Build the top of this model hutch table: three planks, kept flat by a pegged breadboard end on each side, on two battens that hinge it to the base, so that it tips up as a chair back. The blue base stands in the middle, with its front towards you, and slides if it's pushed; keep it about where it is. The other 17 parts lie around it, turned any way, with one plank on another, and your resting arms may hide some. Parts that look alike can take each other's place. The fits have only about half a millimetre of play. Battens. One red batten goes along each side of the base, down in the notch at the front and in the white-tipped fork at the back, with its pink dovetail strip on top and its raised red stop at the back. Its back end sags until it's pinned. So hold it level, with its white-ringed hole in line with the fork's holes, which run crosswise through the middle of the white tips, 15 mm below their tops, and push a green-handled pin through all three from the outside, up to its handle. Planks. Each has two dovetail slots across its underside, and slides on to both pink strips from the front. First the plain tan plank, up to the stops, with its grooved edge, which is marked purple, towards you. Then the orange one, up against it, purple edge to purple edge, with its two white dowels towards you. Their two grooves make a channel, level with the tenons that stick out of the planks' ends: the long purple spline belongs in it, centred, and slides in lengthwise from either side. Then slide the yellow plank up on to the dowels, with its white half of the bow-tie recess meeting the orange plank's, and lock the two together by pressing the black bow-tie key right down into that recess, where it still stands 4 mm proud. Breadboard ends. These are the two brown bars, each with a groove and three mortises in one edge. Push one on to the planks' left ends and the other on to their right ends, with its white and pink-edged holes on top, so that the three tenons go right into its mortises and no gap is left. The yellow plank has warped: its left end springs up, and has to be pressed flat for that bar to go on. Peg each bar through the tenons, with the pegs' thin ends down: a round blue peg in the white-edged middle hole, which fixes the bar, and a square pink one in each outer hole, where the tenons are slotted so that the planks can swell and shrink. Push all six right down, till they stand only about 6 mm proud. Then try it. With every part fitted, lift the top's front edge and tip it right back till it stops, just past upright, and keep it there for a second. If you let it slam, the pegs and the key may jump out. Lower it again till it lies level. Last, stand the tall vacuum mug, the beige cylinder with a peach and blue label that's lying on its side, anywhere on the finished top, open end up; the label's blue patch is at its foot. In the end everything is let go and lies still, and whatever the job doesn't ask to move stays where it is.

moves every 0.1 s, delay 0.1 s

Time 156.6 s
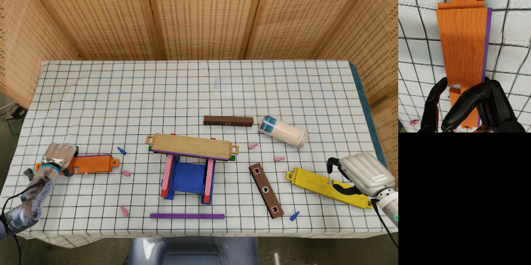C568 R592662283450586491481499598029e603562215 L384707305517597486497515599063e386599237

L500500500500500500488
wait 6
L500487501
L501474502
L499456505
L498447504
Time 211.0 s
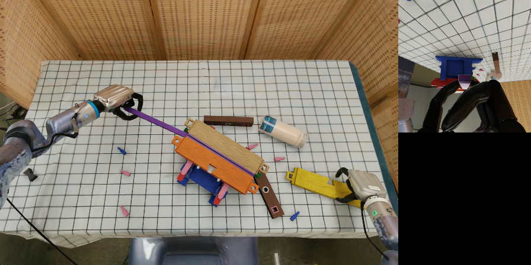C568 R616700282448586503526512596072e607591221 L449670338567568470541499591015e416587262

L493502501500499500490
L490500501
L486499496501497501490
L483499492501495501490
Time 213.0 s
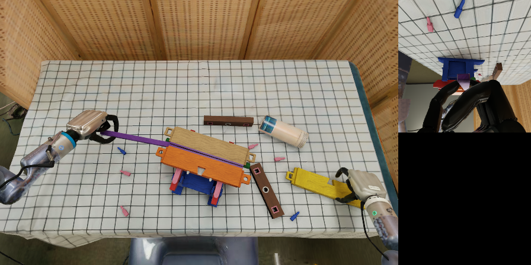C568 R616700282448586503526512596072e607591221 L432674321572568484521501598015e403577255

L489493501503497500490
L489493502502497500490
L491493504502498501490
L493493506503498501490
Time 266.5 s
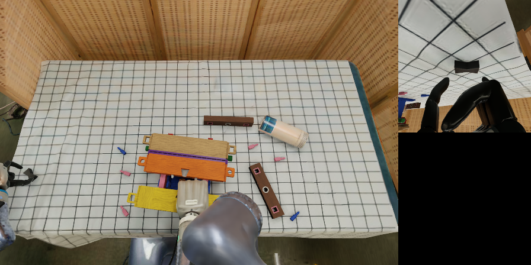C568 R488675269450586490503513599063e510580253 L346703296542576550424499565058e388603238

R501500504
R500500504
R500500504
R500500504
R500500504
R500500504
R500500504
R500500504
R500500504
R500500504
R501500504
R500500504
R502500504
R503500505
R503500504
R503500504
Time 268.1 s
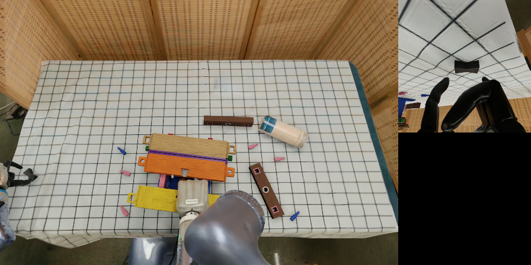C568 R488675269450586490502514599063e511580254 L346703296542576550424499565058e388603238

R503500504
R503500504
R503500504
R503500504
R503500504
R503500504
R503500504
R503500504
R503500504
R503500504
R503500504
R504500504
R505500504
R505500504
R505500504
R505500504
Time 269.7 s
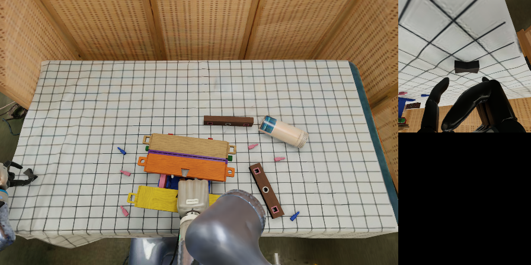C568 R488675269449585490502513599063e511580254 L346703296542576550424499565058e388603238

R505500504
R505500504
R505500504
R505500504
R505500504
R505500504
R505500504
R505500504
R505500504
R505500504
R504500501
R503500498
R502500496
R500500493
R498500492
R498500493
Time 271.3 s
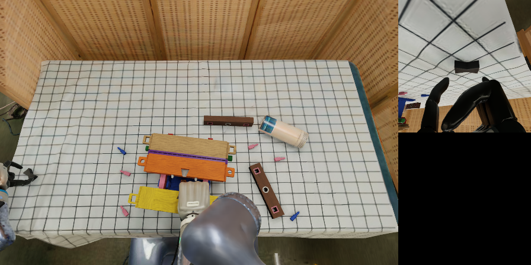C568 R489675268450586491503512599063e510581253 L346703296542576550424499565058e388603238

R499500496
R499500498
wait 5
R501500500
R502500501
R501500504
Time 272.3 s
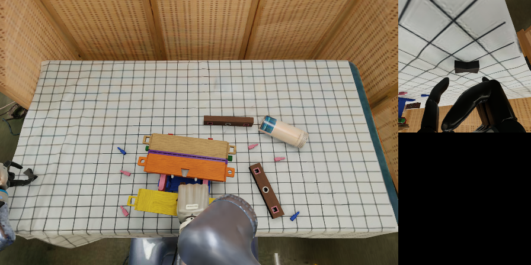C568 R489675266450586491503513599063e509582253 L346703296542576550424499565058e388603238

R501501506
R501500508
R502500509
R502500509
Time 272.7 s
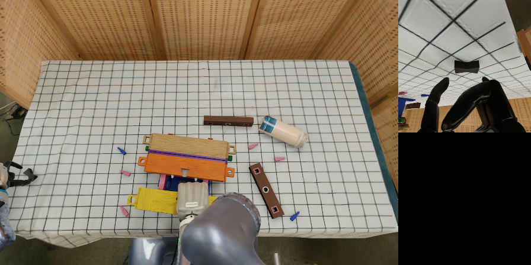C568 R488675268450586490502513599063e510581253 L346703296542576550424499565058e388603238

R503500508
R503500506
R503500505
R502500505
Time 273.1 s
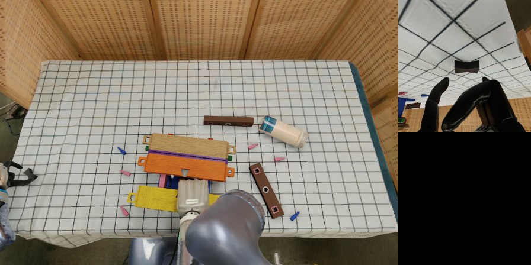C568 R488675269450586490502513599063e511580254 L346703296542576550424499565058e388603238

R502500504
R503500504
R503500505
R502500505
R502500504
R503500504
R503500505
R502500505
R502500504
R503500504
R504500505
R505500505
R505500505
R505500505
R505500505
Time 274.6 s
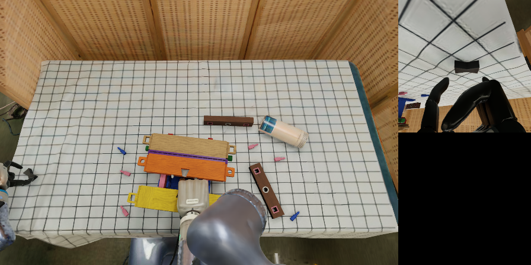C568 R488675269449586489502514599063e512580254 L346703296542576550424499565058e388603238

R505500505
R504500505
R504500504
R503500503
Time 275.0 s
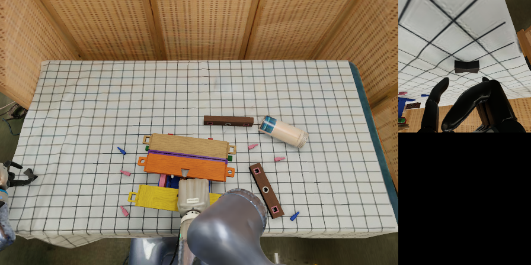C568 R489675270449586490502513599063e512580254 L346703296542576550424499565058e388603238

R503500502
R502500502
R502500501
R502500501
R502500501
R502500501
R502500501
R502500501
R502500501
R502500501
R502500501
R502499504
R502499506
R502499508
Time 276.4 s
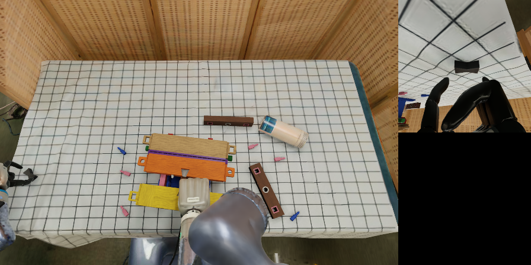C568 R489675271450586490503513599063e512580255 L346703296542576550424499565059e388603238

R501499508
R501499505
R501499503
hold
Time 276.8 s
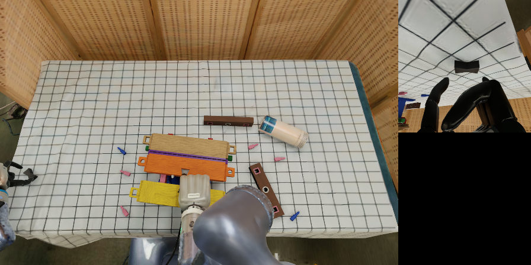C568 R490675273450586490503513599063e514580255 L346703296542576550424499565059e388603238

hold
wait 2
R500499501501500500516
R500499501501500500516
R500499500501500500510
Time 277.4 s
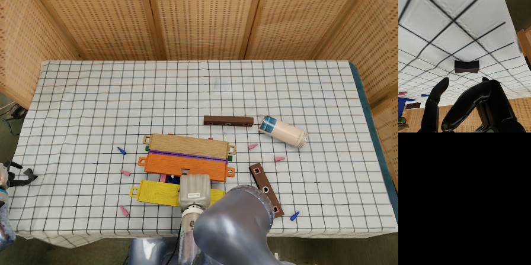C568 R490675273450586491503512599064e514580255 L346703296542576550424499565059e388603238

R498501498
R498501498
R498501498
R498500498
R498500499
R499494499
R499489498
